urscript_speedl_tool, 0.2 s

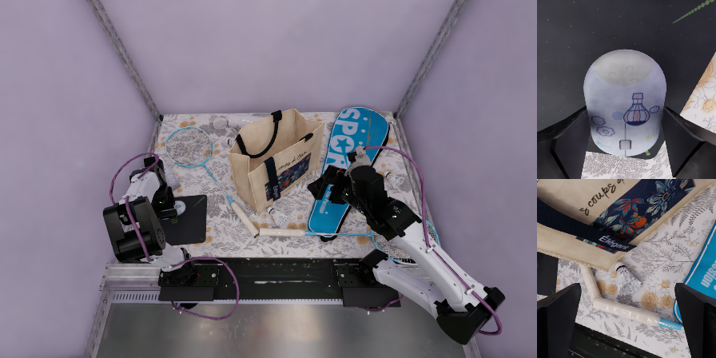R 148 725 396, -42 48 77, 85 52 14, 83. L -396 915 409, -30 95 -7, -35 -5 94, 59. Camera 976, -2 86 51, 100 3 0

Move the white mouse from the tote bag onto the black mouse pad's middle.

speedl(in_tool([0.000, 0.000, 0.000, 0.00, 0.00, 0.00]), a=5) # right
rq_move(0) # right
speedl(in_tool([0.001, -0.003, 0.001, 0.00, 0.00, 0.00]), a=5) # left
rq_move(200) # left
